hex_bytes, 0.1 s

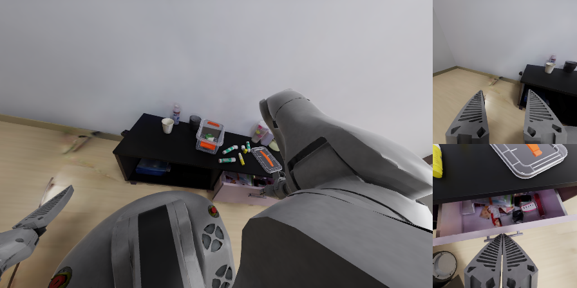R 481 638 339, 7 94 32, 99 -2 -15, 0. L -365 440 133, -42 39 82, 89 0 46, 119. Base. Head -31 47. Camera 873, 20 66 73, 96 -28 0

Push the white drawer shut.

89D7E383481882D7BCFFF80080080080080080002B800800800800800
